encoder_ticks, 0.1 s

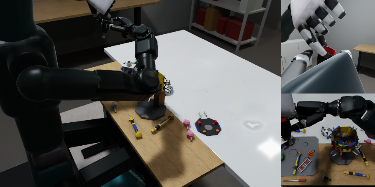R joints -74 -16 42 15 38 8 36, 377 165 399, -57 81 13, 82 57 0, 62, tips -25 37 215, -19 113 209, -28 67 143, -46 80 131, -69 90 130. L joints -155 60 -130 -34 -3 1 -21, 373 166 404, 34 17 -93, 59 -81 6, 43, tips 5 61 219, 0 123 214, 16 74 153, 34 84 140, 58 94 142. Camera -34 -789 747, 42 69 -58, 85 -52 -1
1206,1866,2522,2216,2479,2137,2460,62,-25,37,215,-19,113,209,-28,67,143,-46,80,131,-69,90,130,287,2728,564,1665,2016,2059,1806,43,5,61,219,0,123,214,16,74,153,34,84,140,58,94,142

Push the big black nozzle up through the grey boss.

1207,1866,2523,2211,2480,2142,2458,63,-26,38,215,-19,113,209,-28,67,143,-46,80,131,-69,90,130,287,2728,564,1665,2016,2059,1806,0,5,60,219,0,123,214,16,74,153,34,84,140,58,94,142
